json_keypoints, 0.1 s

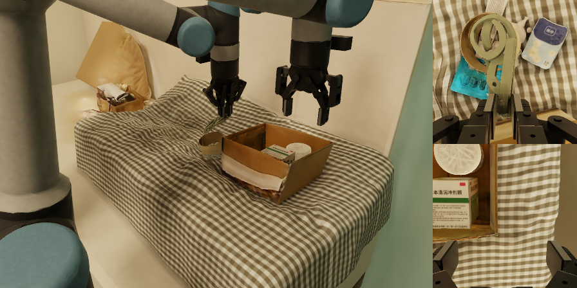R 546 -234 401, -3 -7 -100, 1 -100 7, 74. L 594 50 309, 6 3 -100, 98 -21 5, 13. Camera -44 -591 699, 60 64 -48, 73 -69 0
{"right": {"points": [549.6, -225.8, 520.6, 545.3, -187.0, 397.7, 546.0, -281.1, 404.2]}, "left": {"points": [587.3, 46.5, 428.6, 610.6, 46.4, 309.7, 578.2, 53.4, 308.0]}}

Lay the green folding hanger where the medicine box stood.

{"right": {"points": [549.7, -225.6, 520.6, 545.3, -186.8, 397.7, 546.1, -280.9, 404.2]}, "left": {"points": [555.4, 92.5, 425.8, 565.9, 98.2, 306.0, 549.6, 110.3, 306.8]}}
